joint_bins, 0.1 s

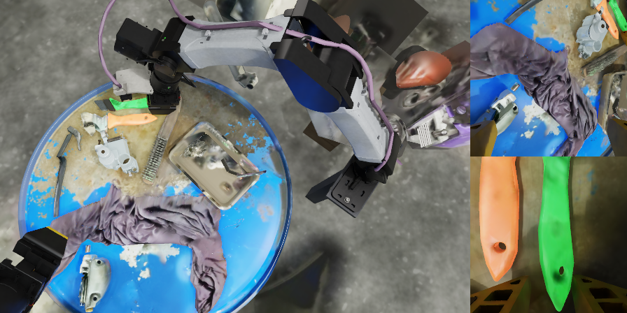R joints 16 131 99 -41 -11 -30, 476 -146 15, 23 25 -94, 73 -68 -1, 30. L joints -5 98 85 -59 27 -13, 369 201 177, 24 -48 -84, -2 -87 49, 82. Camera 164 10 742, 12 -22 -97, -79 -61 4

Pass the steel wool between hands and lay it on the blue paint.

129 124 134 117 129 127 78 128 128 128 128 128 128 222
